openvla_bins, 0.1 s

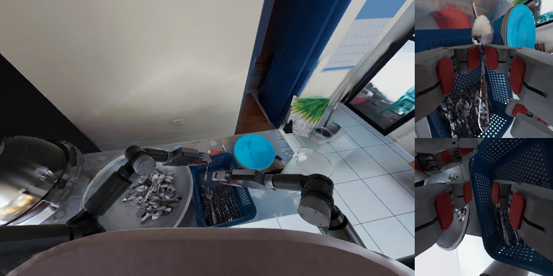R 53 202 708, -62 18 77, 74 45 49, 43. L 6 127 809, 63 18 76, 76 -35 -55, 12. Base. Head 0 50. Camera 881, 0 -63 -77

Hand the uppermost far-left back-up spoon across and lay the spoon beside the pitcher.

125 129 128 128 128 129 101 128 128 128 128 128 128 27 128 128 128 128 128
